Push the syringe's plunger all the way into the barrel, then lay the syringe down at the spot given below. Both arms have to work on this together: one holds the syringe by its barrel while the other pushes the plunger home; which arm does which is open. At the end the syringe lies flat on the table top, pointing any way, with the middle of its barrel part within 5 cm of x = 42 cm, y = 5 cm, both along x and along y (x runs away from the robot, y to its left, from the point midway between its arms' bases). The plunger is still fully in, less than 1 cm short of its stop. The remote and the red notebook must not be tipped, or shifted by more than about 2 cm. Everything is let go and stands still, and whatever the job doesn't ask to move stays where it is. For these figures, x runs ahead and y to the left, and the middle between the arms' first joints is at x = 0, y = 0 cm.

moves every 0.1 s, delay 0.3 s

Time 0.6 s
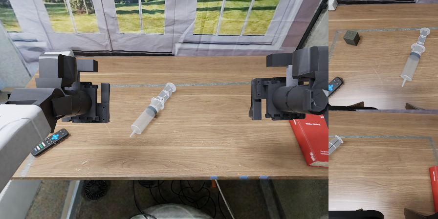C546 R568603346499567574600499503073 L451608350506567574600499493073

L530528527497514502500
L528528525497514502500
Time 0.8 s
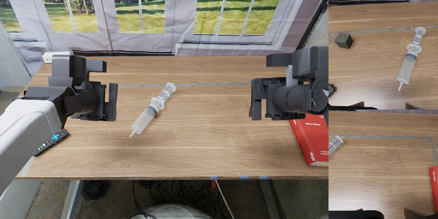C546 R568603346499567574600499503073 L455611354510567573599499488073

L528529525497514501500
L529530526498515501500
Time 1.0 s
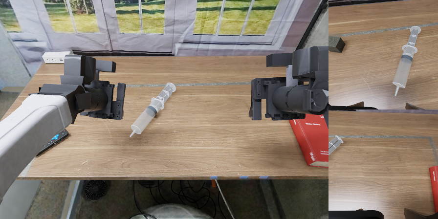C546 R568603346499567574600499503073 L459615359514568572598499482073

L529530525498514501500
L529532523497515502500
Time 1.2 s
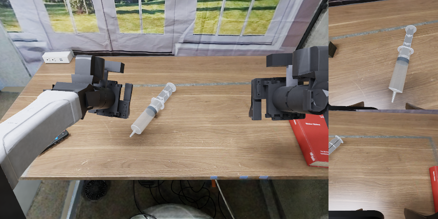C546 R568603346499567574600499503073 L463618364518568571597499477073

L527531521497514502500
L523529519498513502500
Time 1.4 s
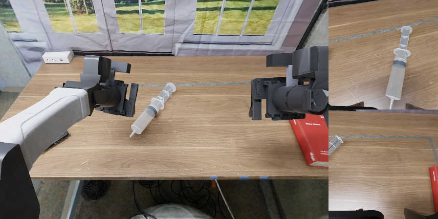C546 R568603346499567574600499503073 L467622369522568570596499471073

L520526515498511502500
L517524512498510502500
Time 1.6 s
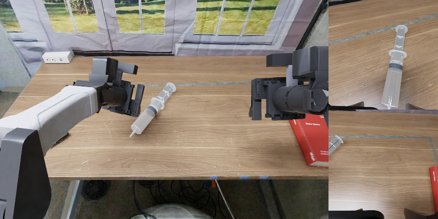C546 R568603346499567574600499503073 L471626373526569568594498466073

L515522509498509501500
L513521507498509501500
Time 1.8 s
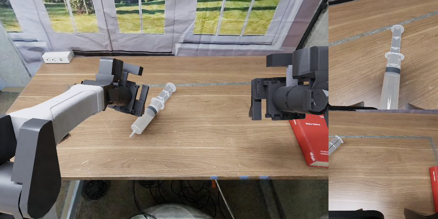C546 R568603346499567574600499503073 L473629376529569566592499461073

L512520505498508501500
L511519504498507501500
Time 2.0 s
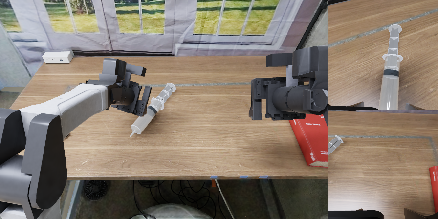C546 R568603346499567574600499503073 L475631378531569565591499458073

L511519504498506502500
L511519504498506502500
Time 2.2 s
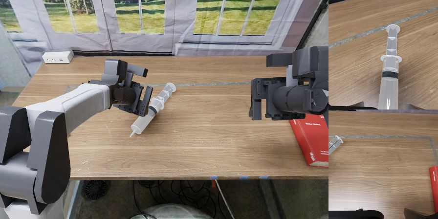C546 R568603346499567574600499503073 L476633379533569564590498456073

L511519504498506502500
L509517502498506501500
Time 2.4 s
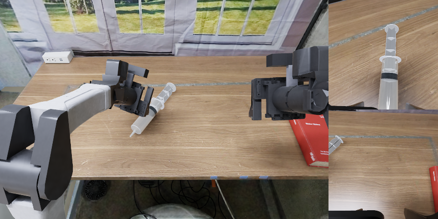C546 R568603346499567574600499503073 L477634380534569564589498454073

L508515500498505501500
L507514499498504501500
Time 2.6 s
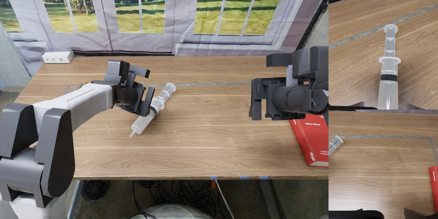C546 R568603346499567574600499503073 L477635381535569563588499453073

L506513499498504501500
L506513499498503501500
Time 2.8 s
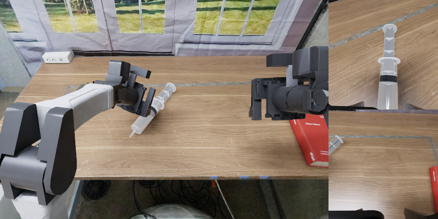C546 R568603346499567574600499503073 L478635381535569563588499452073

L506513499498503501500
L505512498498503501500
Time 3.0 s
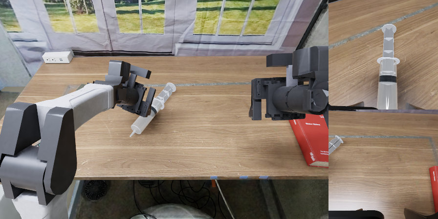C546 R568603346499567574600499503073 L478635382536569563588498452073

L503508499
L501503499
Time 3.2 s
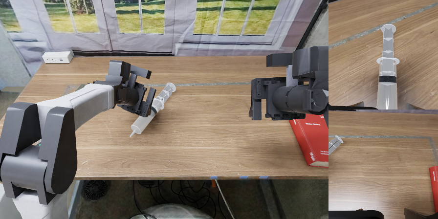C546 R568603346499567574600499503073 L478636382536569562587498451073

hold
hold
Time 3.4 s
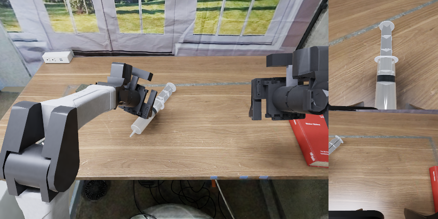C546 R568603346499567574600499503073 L479638381537570561586498450073

hold
L504509503
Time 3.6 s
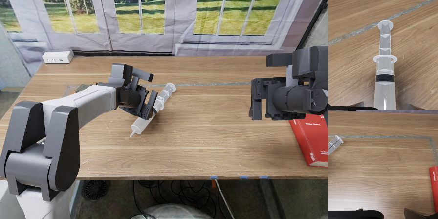C546 R568603346499567574600499503073 L479639381537571560586498449073

L508518507
L510526508499501501500
L508527506
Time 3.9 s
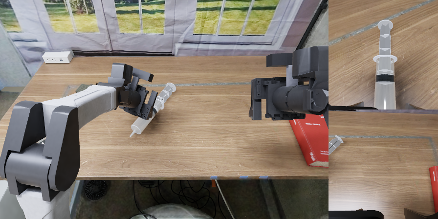C546 R568603346499567574600499503073 L480639382537570561586498449073

L505520507
L502511509
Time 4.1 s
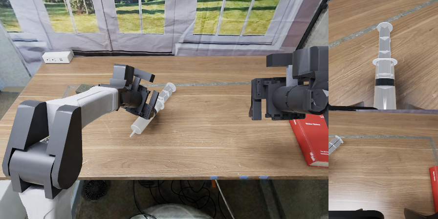C546 R568603346499567574600499503073 L481641383538569561585499448073

L501507509
L501506507
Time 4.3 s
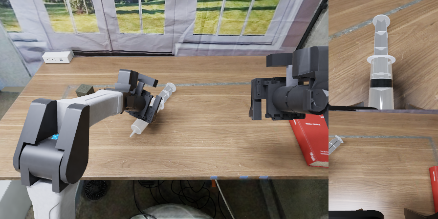C546 R568603346499567574600499503073 L483647383539571559585498447073

L501508506
L501508505
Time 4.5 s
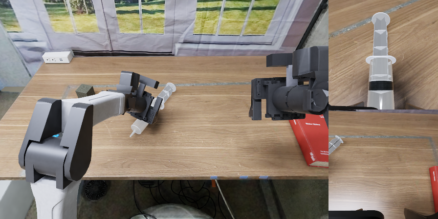C546 R568603346499567574600499503073 L484649385539571559585498447073

L501508505
L500508505
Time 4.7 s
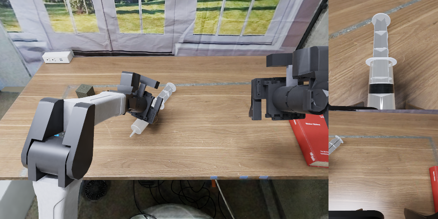C546 R568603346499567574600499503073 L484649386539570560585498447073

L499505505
L498503503
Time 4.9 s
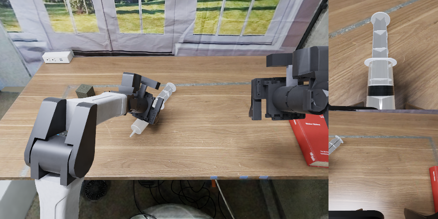C546 R568603346499567574600499503073 L485651386539570559584498446073

L498501502
L498500502
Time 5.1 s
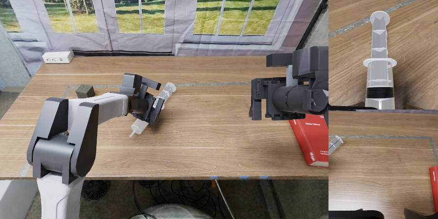C546 R568603346499567574600499503073 L485652387539570559584498446073

L498500502
L498500502
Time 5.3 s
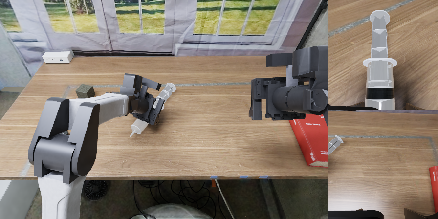C546 R568603346499567574600499503073 L485652387539570559584498446073

L498501501
L499501501
L499502500
hold
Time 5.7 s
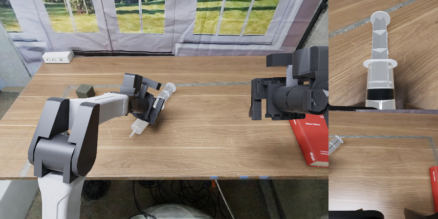C546 R568603346499567574600499503073 L485652387539570560584499446073

hold
hold
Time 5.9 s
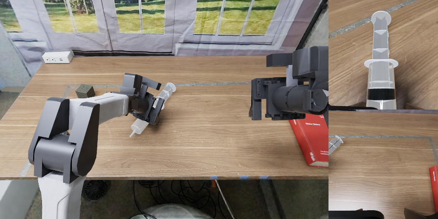C546 R568603346499567574600499503073 L485652387538570560585499447073

R500503501501496501486 L500500500499500499460
R499506501503491502486 L500501499499501500460
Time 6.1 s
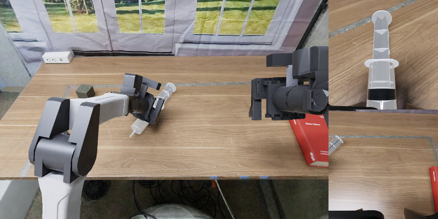C546 R568603346499567574600499503073 L485652387538571560585499447073

R498513501503486503482 L500500500500501500460
R496525497502482504489 L500500499500501500460
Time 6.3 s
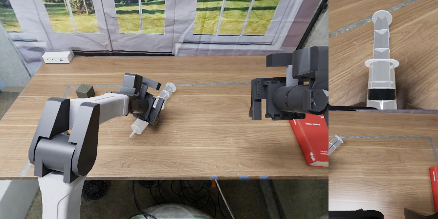C546 R568603346498567574600499503068 L485652387538571560585499448066

R494533496500479504479 L500500499499501500460
R492535494500477504492 L500500499499501500460
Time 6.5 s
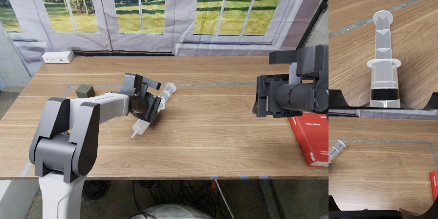C546 R569601348495563578600500506053 L485652388537570560585499448045

R490532495501477505478 L500495499
R489531495501476505491 L500490499
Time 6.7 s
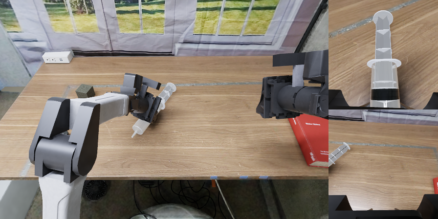C546 R569603349489560579599501513037 L485652388537571560585499448045

R488531495501476505478 L501483497500506499490
R487533496501476505492 L502476496501511499490
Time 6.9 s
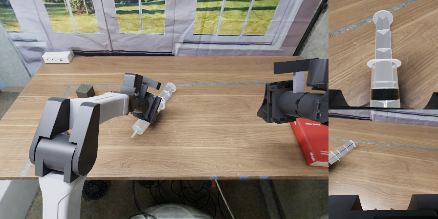C546 R570607349480558579597503523023 L485652388537571560585499448045

R487537496500476506500 L504469494503519499490
R487539495500476506500 L506464494505524498490
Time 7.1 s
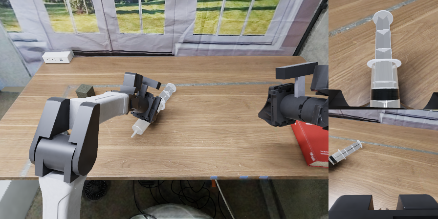C546 R569608349471554579595504532005 L485652387537572559585498448045

R487537495501477506500 L508460493507527498490
R487535494501477506500 L508457493508528497490
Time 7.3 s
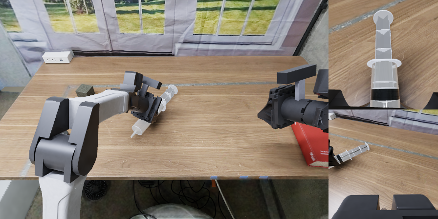C546 R568610350462551577591504542000 L486651385540574554583497444045

R486534494501477506500 L509458491509529497490
R486533494502477507500 L510459490510529496490
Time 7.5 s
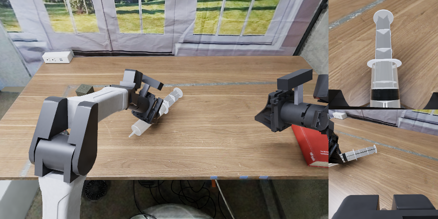C546 R567614351453548574586505552000 L487650382546575547576494435044

R486532494503478507500 L511463488511529496490
R486530494504478507500 L511465486510529495490
